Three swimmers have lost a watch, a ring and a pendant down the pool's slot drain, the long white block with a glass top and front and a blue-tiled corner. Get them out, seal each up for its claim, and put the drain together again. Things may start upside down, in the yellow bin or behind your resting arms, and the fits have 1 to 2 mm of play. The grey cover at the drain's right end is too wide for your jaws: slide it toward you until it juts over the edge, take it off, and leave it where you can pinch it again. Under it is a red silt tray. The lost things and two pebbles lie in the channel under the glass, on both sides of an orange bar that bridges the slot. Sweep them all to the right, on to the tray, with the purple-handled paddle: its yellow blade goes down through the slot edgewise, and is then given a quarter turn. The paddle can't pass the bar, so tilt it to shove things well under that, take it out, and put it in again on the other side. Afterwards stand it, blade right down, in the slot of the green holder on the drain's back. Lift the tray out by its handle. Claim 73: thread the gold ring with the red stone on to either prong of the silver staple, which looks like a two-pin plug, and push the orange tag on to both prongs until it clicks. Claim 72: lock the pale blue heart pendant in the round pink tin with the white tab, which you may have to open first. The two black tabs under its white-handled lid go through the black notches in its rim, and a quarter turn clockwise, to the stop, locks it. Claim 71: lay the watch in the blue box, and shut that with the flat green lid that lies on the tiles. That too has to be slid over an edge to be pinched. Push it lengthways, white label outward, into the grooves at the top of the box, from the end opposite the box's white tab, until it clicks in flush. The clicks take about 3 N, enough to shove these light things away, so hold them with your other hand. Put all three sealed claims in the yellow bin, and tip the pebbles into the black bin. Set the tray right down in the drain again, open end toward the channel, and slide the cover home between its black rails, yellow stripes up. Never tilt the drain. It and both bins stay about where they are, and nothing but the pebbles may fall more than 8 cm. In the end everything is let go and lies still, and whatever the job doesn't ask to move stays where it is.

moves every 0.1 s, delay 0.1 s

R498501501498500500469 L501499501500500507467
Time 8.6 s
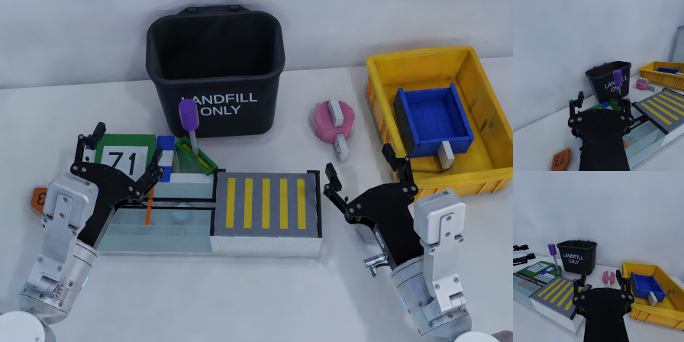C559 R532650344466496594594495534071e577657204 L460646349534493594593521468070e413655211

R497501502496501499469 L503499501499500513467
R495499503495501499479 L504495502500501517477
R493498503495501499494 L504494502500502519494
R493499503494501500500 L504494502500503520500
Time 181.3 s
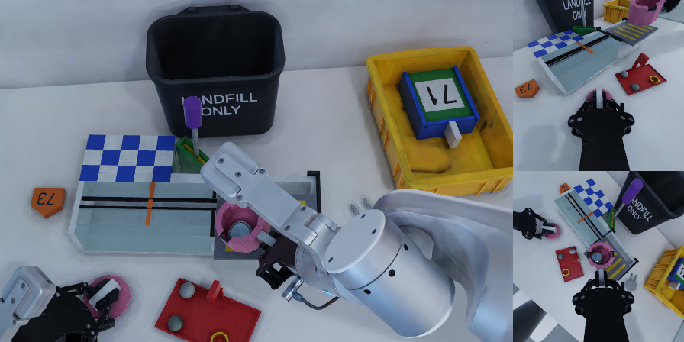C559 R505656318469583546561481577010e599590259 L452682312560542568575500434012e374601220

L501500499500500500488
L501500499500501500488
hold
hold
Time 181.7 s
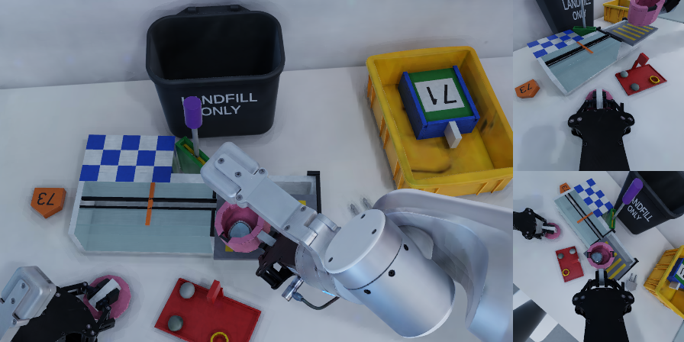C559 R505656318469583546561481577010e599590259 L452682312560542568575500434012e374601220

hold
hold
L497487495
L494475490
L507461498501501496490
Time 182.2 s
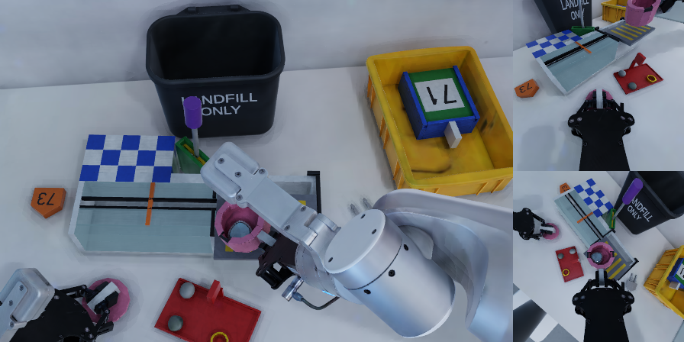C559 R505656318469583546561481577010e599590259 L451678309560543567574500433012e373600218

L523454506502502493490
L535454514503502493490
L538459517502501494490
L541459518502502494490
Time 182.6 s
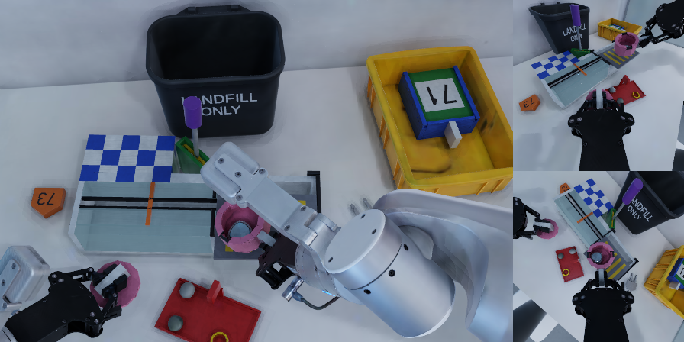C559 R505656318469583546561481577010e599590259 L462663313565537567573494432012e373597218

L541458518502502494490
L539457518502500495490
L540456516503500495490e509503521
L541458515503500494490e510506522
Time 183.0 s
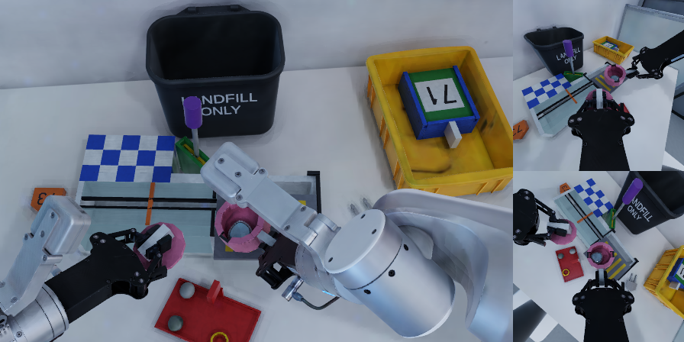C559 R505656318469583546561481577010e599590259 L477648320567531567573490432012e376597227

L542463514501499493490
L535481509501499494490
L526494505502499496490
L517504504501498497490
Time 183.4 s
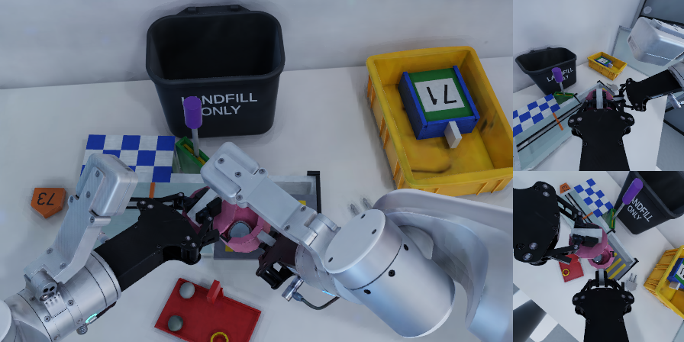C559 R505656318469583546561481577010e599590259 L491640324568524569573485434012e381600235

L513502503500498497490
L508504501
L504505501
L503506501
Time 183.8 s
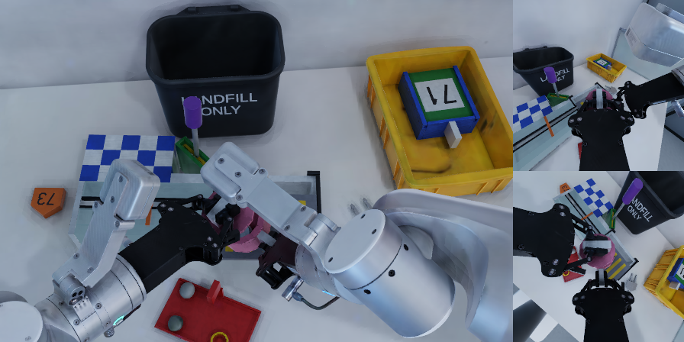C559 R505656318469583546561481577010e599590259 L494641324567523570574483435012e384602238

L503507501
L503506501
L502507501
L501504501
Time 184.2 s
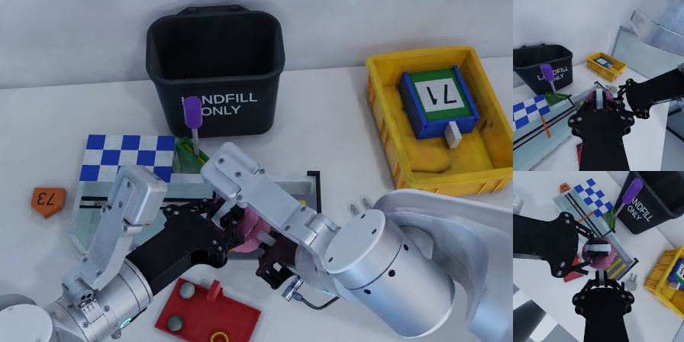C559 R505656318469583546561481577010e599590259 L495644324567523570574483435012e385603239

hold
hold
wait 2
L501500503
L502501505499501499490
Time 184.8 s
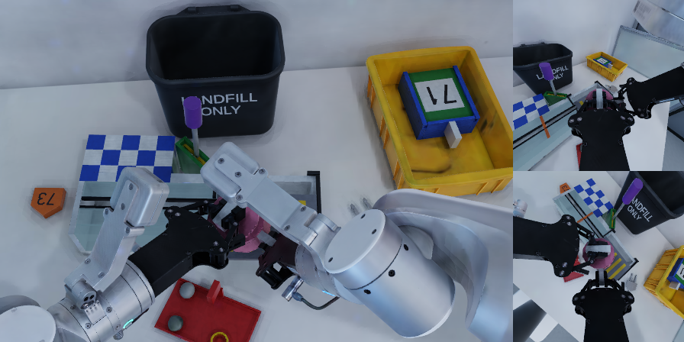C559 R505656318469583546561481577010e599590259 L495645325567523570574483435012e385604240

L502501504
L501500502
hold
hold
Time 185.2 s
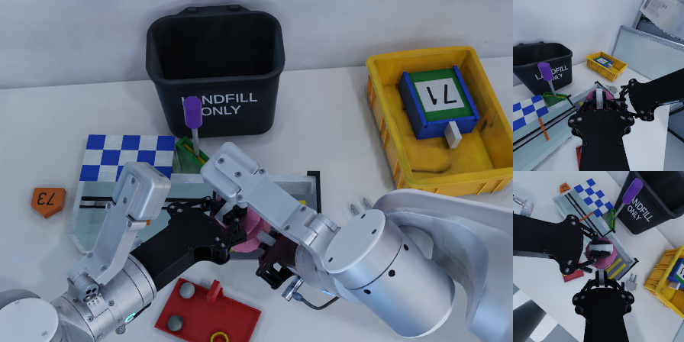C559 R505656318469583546561481577010e599590259 L495645326568523569573482434012e386604240

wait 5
L501503500
L502506501499500501490
L502508500
L501509500
L500507500
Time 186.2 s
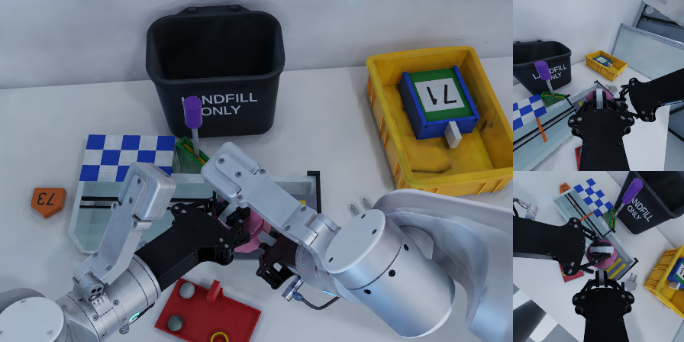C559 R505656318469583546561481577010e599590259 L496647326568524569573482434012e387605241

L501508500
R498499499 L501511500
R498499499 L501511499
R498499499 L500508498
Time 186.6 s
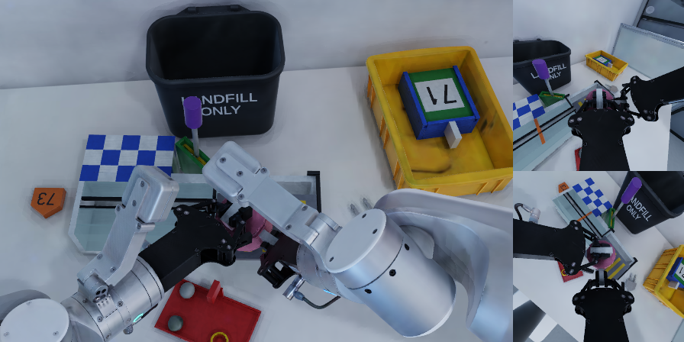C559 R505656318469583546562481576010e599590259 L497649326568524569573482434012e387605242

L500503499
L500503499500504501490
L501503498501508501490
L500503498502510502490
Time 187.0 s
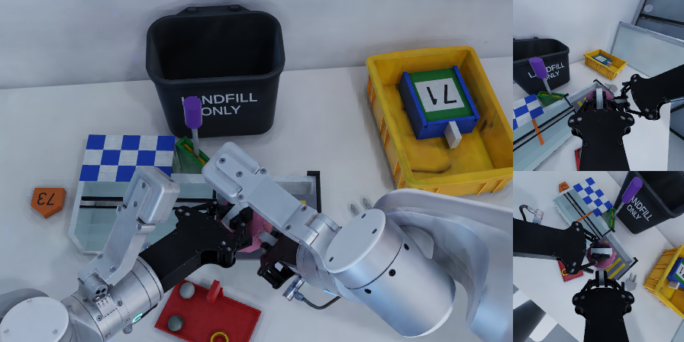C559 R505656318469583546561481577010e599590259 L497649326573523565568483429012e387605242

L500503498503510501490
L500502498503510501490
L500503498502511501490
L501503498502511501490
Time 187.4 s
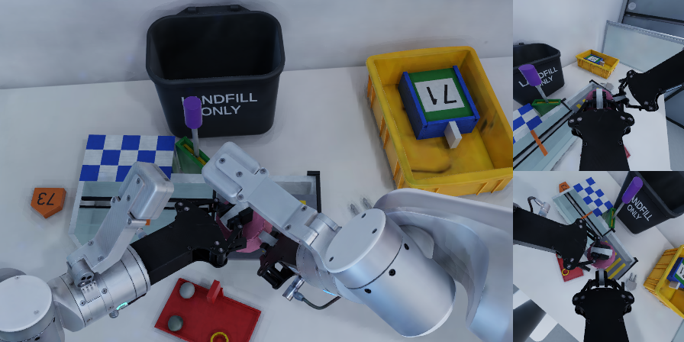C559 R505656318469583545561481577010e599590259 L497649326581521555558486420012e387604242

L501502499503510501490
L501503499502506501490
L501503499
L501503499
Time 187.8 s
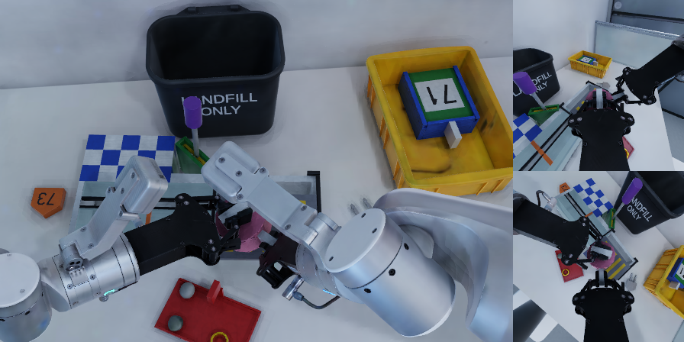C559 R505656318469583546562481577010e599590259 L497649326585520549551489415012e388604243

L501503499
L501503499
L501503498
L501503498
L501503498
L501503498
L501503498
L501503498
L501504498
L501504498
R501500501498494499491 L501503498500504501490
R502500502496488499491 L501503498501507501490
R504499504495486500490 L502502498502509502490
R505499505495485500490 L502501498503510502490
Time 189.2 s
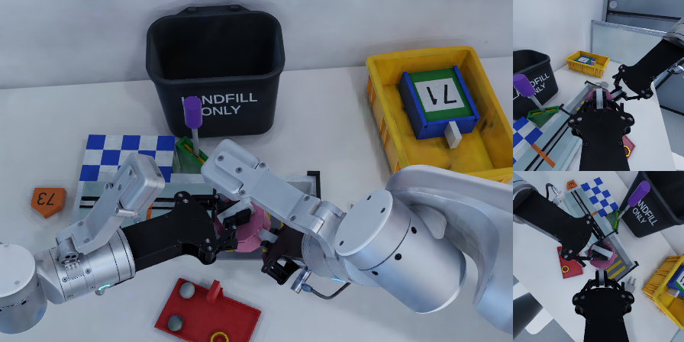C559 R505656319463585537549484585010e599588259 L497649325589520542544490411012e389604244

R504498506495485500490e497478502 L502501498504511501490
R504499507495485499490e493477504 L502501499503511501490
R504498509496484499490 L502501500503511501490
R503498509496484499490 L502500500504511501490
